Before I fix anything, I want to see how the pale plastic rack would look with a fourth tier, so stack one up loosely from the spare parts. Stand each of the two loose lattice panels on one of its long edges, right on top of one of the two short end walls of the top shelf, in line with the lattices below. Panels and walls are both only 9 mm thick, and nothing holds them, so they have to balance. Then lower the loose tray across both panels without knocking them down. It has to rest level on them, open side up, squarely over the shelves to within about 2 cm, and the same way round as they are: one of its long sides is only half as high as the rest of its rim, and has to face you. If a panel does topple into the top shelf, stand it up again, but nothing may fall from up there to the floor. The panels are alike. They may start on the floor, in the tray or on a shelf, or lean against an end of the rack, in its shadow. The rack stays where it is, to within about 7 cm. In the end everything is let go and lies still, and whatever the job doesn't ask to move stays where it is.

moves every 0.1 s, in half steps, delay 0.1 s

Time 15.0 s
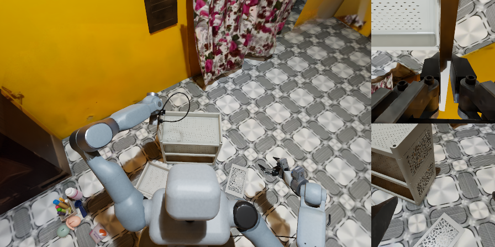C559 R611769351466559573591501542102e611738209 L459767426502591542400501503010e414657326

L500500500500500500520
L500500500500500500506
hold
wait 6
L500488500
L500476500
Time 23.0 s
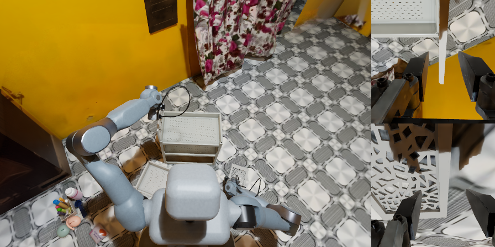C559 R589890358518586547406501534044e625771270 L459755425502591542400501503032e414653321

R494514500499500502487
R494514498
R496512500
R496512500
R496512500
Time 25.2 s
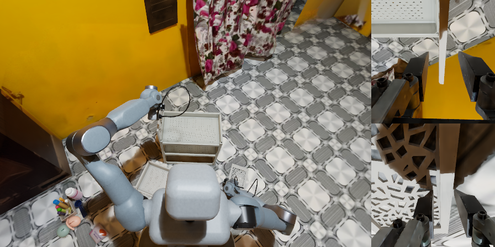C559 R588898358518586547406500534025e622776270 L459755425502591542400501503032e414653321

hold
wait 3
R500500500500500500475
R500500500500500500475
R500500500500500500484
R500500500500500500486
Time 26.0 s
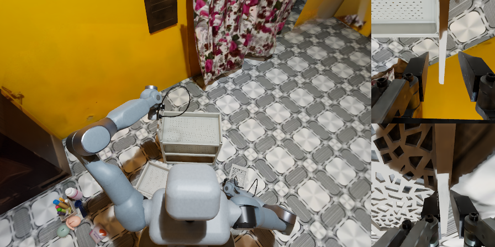C559 R588898358517586547406500534014e622775270 L459755425502591542400501503032e414653321

R500500500500500500486
R500500500500500500486
R500490500
R500480500
R504472501
R504470500
R503468499
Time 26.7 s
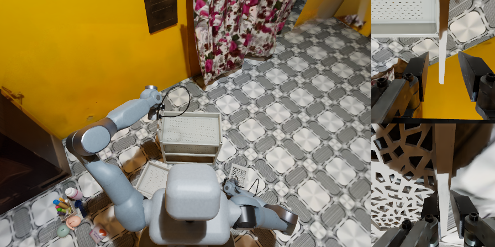C559 R587895358517587547406500534014e623774270 L459755425502591542400501503032e414653321

R503468499
R504468501
R504480501
R504492501
R505500498
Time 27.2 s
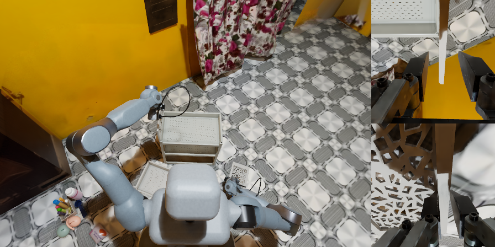C559 R587888359517586547406500534014e626771270 L459755425502591542400501503032e414653321

R505500498
R504500500
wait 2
R500498504e500500504
R494496515499498502490e502498512
R486492531500494506490e506492524
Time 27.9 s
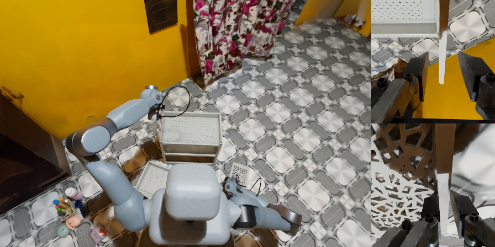C559 R587888359517587547406500534014e626770271 L459755425502591542400501503032e414653321

R480486546501490509490e510486534
R479480558502486512490e515480545
R476472570501486513490e516472552
R480462578500486515490e518466559
R479452584502484518490e519456559
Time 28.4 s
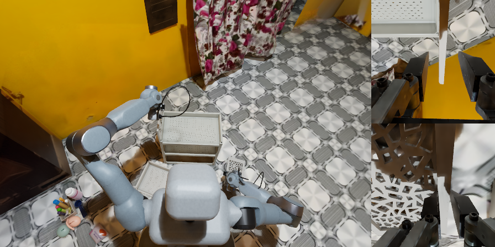C559 R581884371503588547404490525014e629765280 L459755425502591542400501503032e414653321

R486440585503486520490e522448558
R491428587503488520490e522440554
R498414587502490522490e521434549
R502400587503492525490e522428543
R511386586505496526490e522422532
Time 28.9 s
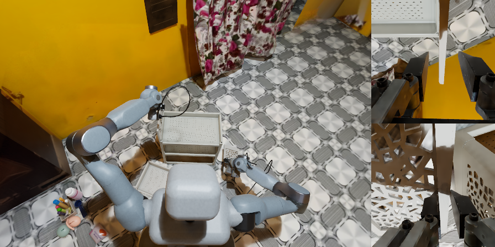C559 R576867390479586546406469514014e634751293 L459755425502591542400501503032e414653321

R514370583506498528490e519422523
R516356579508500533490e520422510
R522342575512504535490e517424500
R526332571511506537490e516430491
R526322564515506538490e513438484
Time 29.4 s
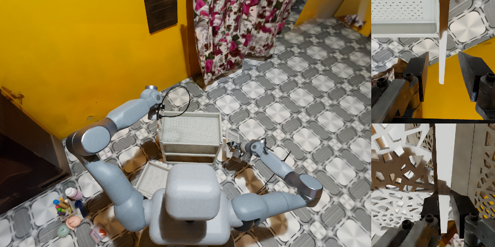C559 R578832408454573551420441512014e639733296 L459755425502591542400501503032e414653321

R528314560519508540490e511444477
R532314549518510542490e510452470
R533314541519508540490e508460469
R537320532521508539490e506468468
R536332523522508537490e506476468
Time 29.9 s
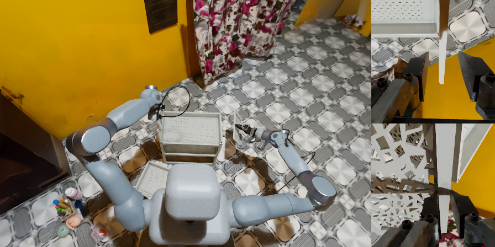C559 R584786420435543563448415505014e642721290 L459755425502591542400501503032e414653321

R536350512519506533490e506484470
R534370507517504528490e503488475
R531392504515504523490e502492479
R523422501510502517490e501496486
R513454499507502509490e501498492
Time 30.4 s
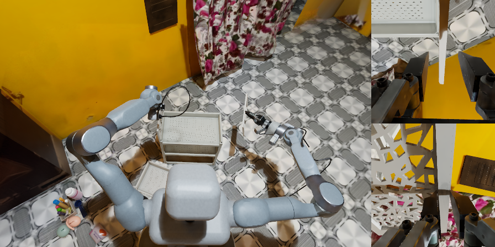C559 R591753422430516570472404494014e643717283 L459755425502591542400501503032e414653321

R506482500e501498498
R502494501
R499496502
R499496502
R499496502
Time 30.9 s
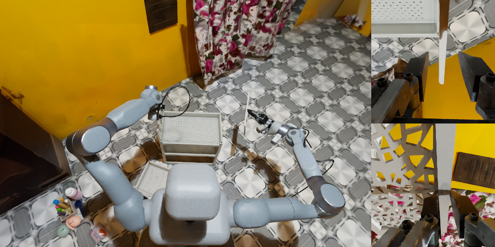C559 R593749422431513571474404492014e643717282 L459755425502591542400501503032e414653321

R499496502
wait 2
R489500500499498502490e500498506
R466504499500494506490e497494518
R437512496497488512490e496488533
R411520491494482515490e493482545
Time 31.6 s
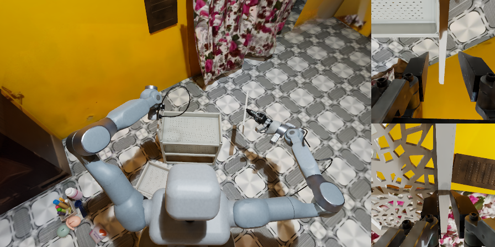C559 R589749422429510569478403491014e643715284 L459755425502591542400501503032e414653321

R403522485493480517490e490474552
R405522479493482517490e487468555
R417524476490484515490e484462552
R432524475489486513490e483458549
R449520476492490510490e480456544
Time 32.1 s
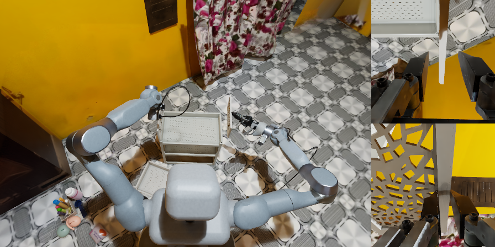C559 R567753418418501557494400495014e640708297 L459755425502591542400501503032e414653321

R468518479493494506490e482460536
R481516484494496504490e485468526
R491508490e490480515
R496506494e495492507
hold
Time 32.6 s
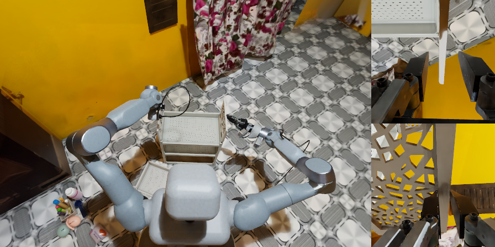C559 R561755415416500554499400499014e636701304 L459755425502591542400501503032e414653321

hold
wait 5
R500504500
R502510501
R502514501
R502512501498500499490
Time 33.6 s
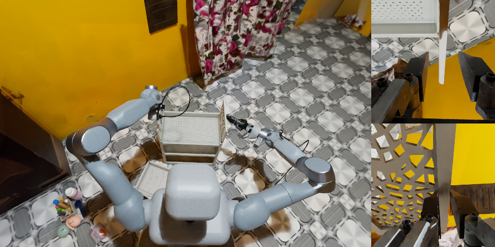C559 R561756415416500554500400499014e636700305 L459755425502591542400501503032e414653321

R502510501e492490514
R502510501e491488518
R502512501
R504510501
R504512501
